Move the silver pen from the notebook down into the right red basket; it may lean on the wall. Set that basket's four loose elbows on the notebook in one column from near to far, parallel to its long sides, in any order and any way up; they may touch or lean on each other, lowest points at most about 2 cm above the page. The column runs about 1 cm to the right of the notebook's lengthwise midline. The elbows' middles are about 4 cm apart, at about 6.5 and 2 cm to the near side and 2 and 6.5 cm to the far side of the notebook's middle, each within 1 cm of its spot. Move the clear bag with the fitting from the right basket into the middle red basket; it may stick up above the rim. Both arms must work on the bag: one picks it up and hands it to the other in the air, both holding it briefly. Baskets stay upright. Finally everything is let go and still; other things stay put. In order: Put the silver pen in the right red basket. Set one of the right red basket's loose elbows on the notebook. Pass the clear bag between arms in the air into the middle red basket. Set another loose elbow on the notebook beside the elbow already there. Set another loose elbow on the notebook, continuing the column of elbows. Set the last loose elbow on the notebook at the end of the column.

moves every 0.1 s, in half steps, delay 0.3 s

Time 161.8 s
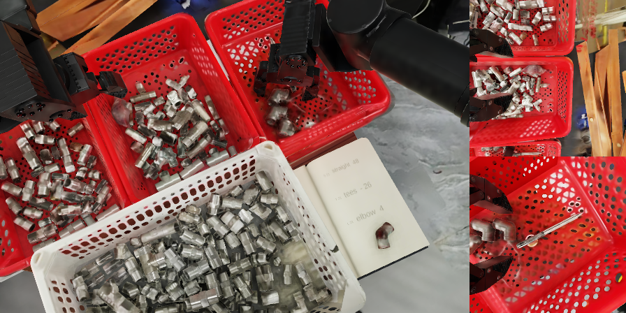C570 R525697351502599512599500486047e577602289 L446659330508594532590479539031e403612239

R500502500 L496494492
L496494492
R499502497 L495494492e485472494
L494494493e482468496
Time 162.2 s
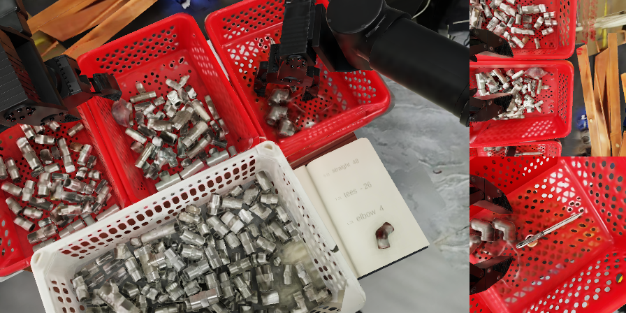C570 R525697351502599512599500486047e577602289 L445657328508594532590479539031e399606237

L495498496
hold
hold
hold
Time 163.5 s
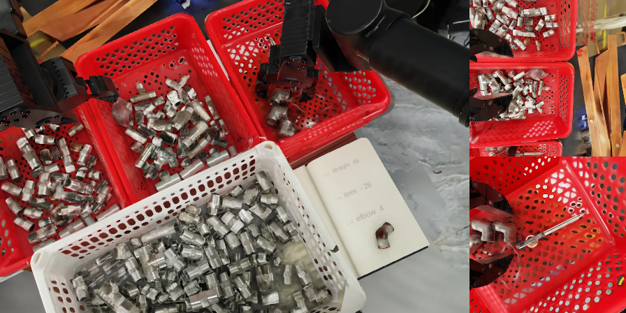C570 R525697351501599512599500487038e577602289 L444656326507594532590480539031e396603236

R501468498
R500436494
R498402495
R498390489501500503490
R513398466
R527412444504502501490
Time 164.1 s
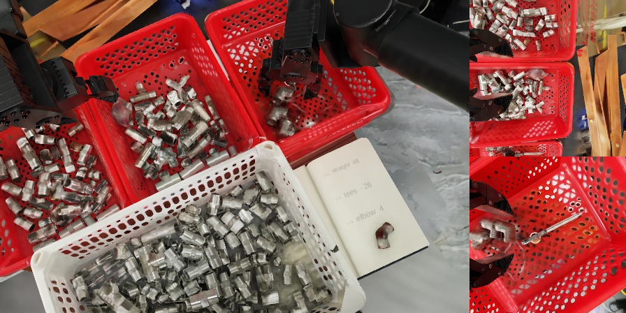C570 R526692350502599511599499487038e580601289 L444656326507594532590480539031e396603236

R517452461
R495484485
R493496497
R496496500
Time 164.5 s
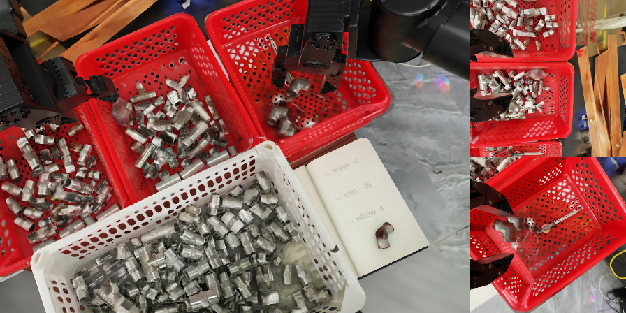C570 R531672342503599512599499485038e596595287 L444656326507594532590480539031e396603236

R497496501
R497496501
R496496500
R496496500
R497498501
R497498501
R497496501
R496496500
R496496500
R512496474499496502490
R528496448
R524500460
R518500458500494500490
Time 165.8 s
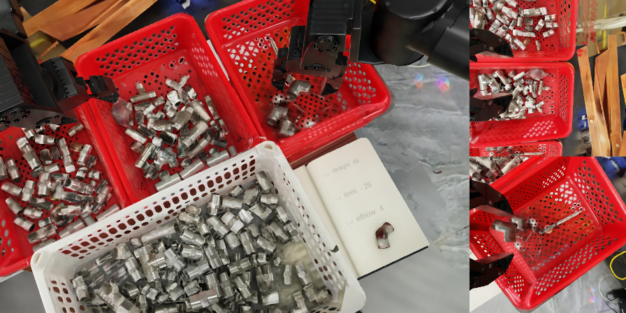C570 R531671341502599513599500486038e598594286 L444656326507594532590480539031e396603236

R528496448500494500490e546478479
R539498440500494500490e555474472
R536496439500494500490
R534498438500494500490
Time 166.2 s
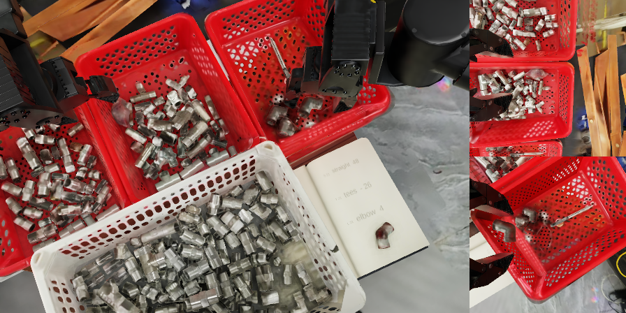C570 R537671331501599512599500488038e607594282 L444656326507594532590480539031e396603236

R534500438500494500490
R534502436500494500490
R534504436500494500490
R533506435500492500490
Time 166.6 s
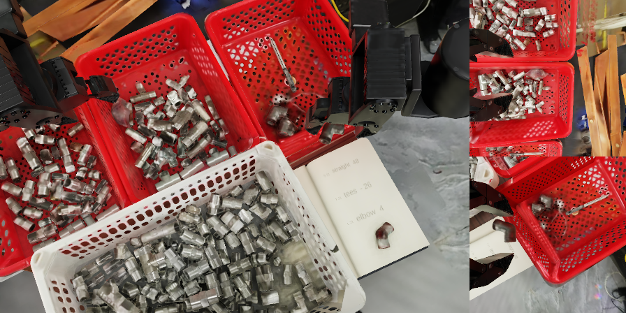C570 R545670319501599512600500492038e618591275 L444656326507594532590480539031e396603236

R534514438500494500490
R534522438500494500490
R533526440499494502490
R531538445497494501490
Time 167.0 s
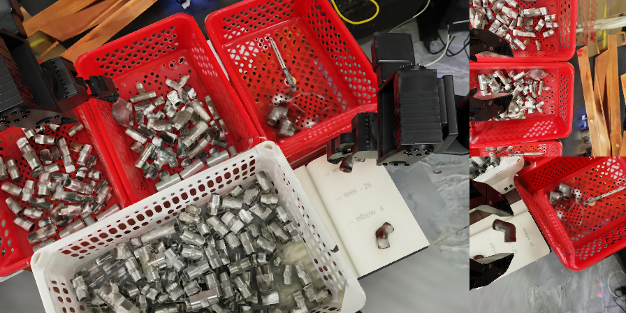C570 R552671308501599513600500495038e627590267 L444656326507594532590480539031e396603236

R528548453498494499490
R524546458
R516530470
R510530485498498499490
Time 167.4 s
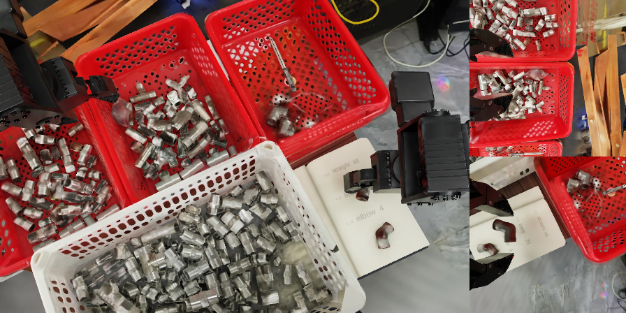C570 R559678296500599514600500500038e634589257 L444656326507594532590480539031e396603236

R505532493
R505532493
R502526494
R504520495
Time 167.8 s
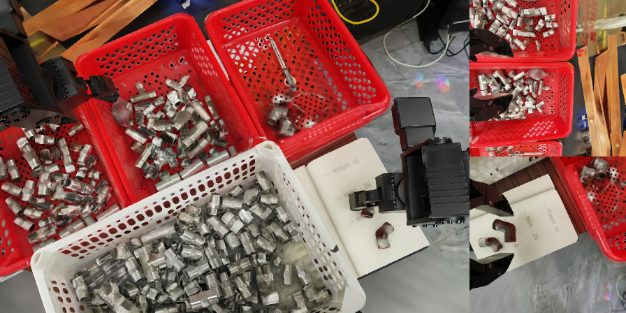C570 R563685291500599513600500502038e636590254 L444656326507594532590480539031e396603236

R503516497
R501514498
R500514500
R501512498500498500490
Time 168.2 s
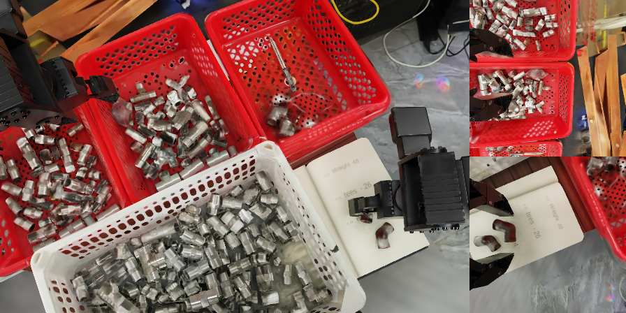C570 R564690290500599513600499502038e635591254 L444656326507594532590480539031e396603236

R503512499
R501510498
R498504499
hold
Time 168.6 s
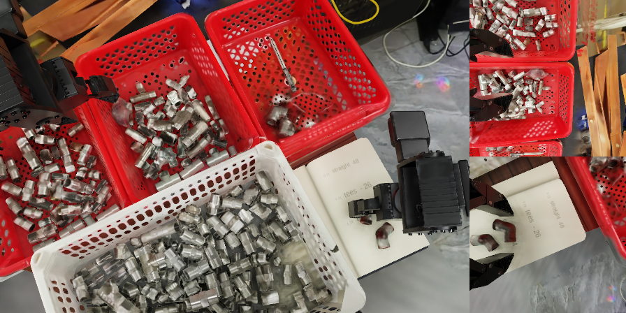C570 R564693290500599513600499502038e635592254 L444656326507594532590480539031e396603236

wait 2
R497500501500500500514
R499500502500500500508
R500500500500500500506
hold
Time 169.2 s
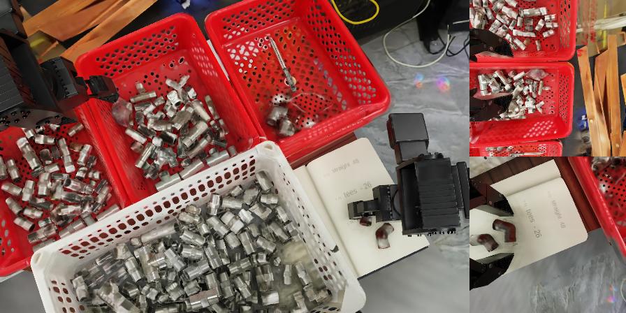C570 R564694290500599513600499503038e635592254 L444656326507594532590480539031e396603236

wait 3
R499470497
R500438496
R484414520501502503500
R470406536499504504500
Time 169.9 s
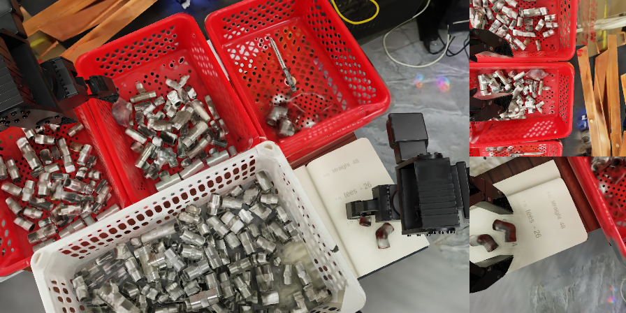C570 R564694290500599513600499503045e635593254 L444656326507594532590480539031e396603236

R460430556501504503500
R457460563501504503500
R461474558499506502500
R464484563499506502500
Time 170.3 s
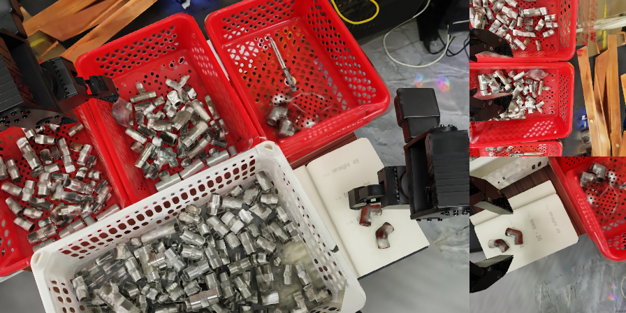C570 R561679290500600509600500500045e636588254 L444656326507594532590480539031e396603236

R461492564497506501500
R461494564497506501500
R461494564499506502500
R463496565499506502500
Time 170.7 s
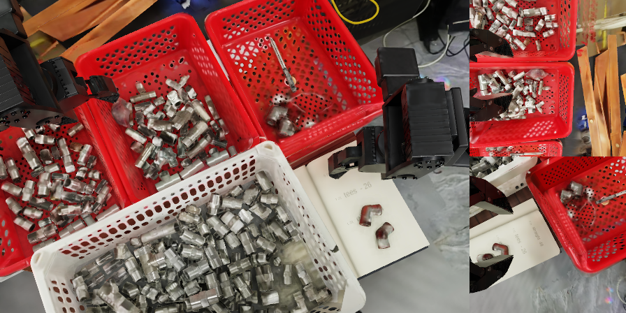C570 R551673303498600508600502497045e628590265 L444656326507594532590480539031e396603236

R462498563497504501500
R461500564497506501500
R461502564497506501500
R464504563497506501500
